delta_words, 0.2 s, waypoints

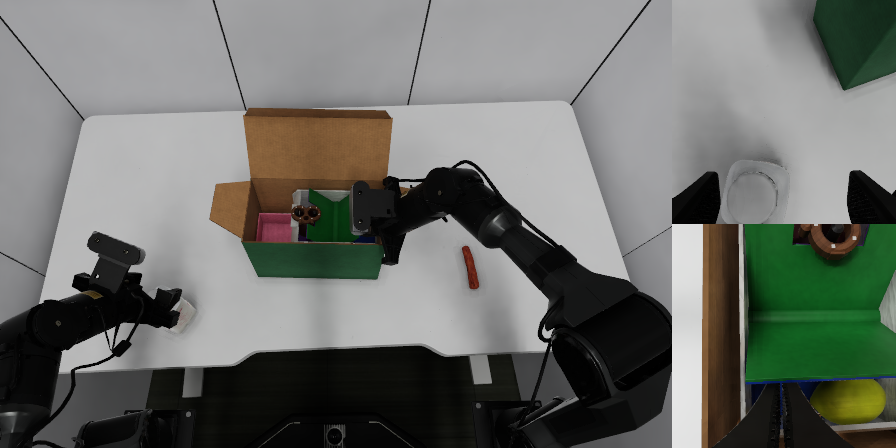R 55 711 319, -47 88 12, 5 -11 99, 0. L -282 684 208, 20 84 50, 93 0 -37, 65. Camera 880, 0 91 42, 100 0 0

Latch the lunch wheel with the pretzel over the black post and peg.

R right 3 down 4 near 2 tipright 1 L left 10 down 11 near 9 tipaway 1 cw 4 tipright 1 open 1
